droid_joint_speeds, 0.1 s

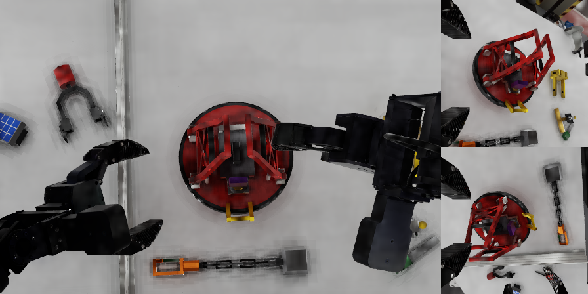R joints -28 -47 37 -108 47 -36 61, 422 -114 207, 27 42 -86, 16 86 48, 63. L joints -17 54 -50 -111 2 17 -27, 402 90 127, 36 -64 -68, -92 -11 -38, 91. Camera 203 11 1071, 25 -2 -97, -8 -100 0

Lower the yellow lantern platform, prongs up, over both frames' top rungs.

[0.18, -0.14, -0.24, 0.72, -0.77, -0.21, -0.55, 0.23, 0.00, 0.00, 0.00, 0.00, 0.00, 0.00, 0.00, 0.08]
